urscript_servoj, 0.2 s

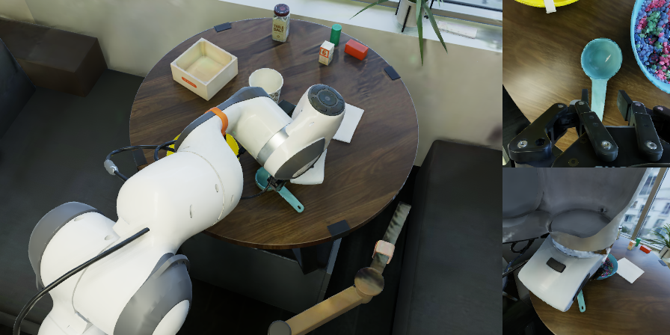R joints -23 -8 8 -130 15 122 85, 497 -87 76, 7 20 -98, 94 -35 -1, 42. Camera -111 -260 1074, 51 21 -83, 38 -92 0
servoj([-0.4049, -0.1357, 0.1390, -2.2617, 0.2631, 2.1306, 1.4920])
rq_move(135)

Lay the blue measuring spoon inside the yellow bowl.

servoj([-0.4024, -0.1018, 0.1435, -2.3027, 0.2690, 2.2065, 1.4765])
rq_move(133)
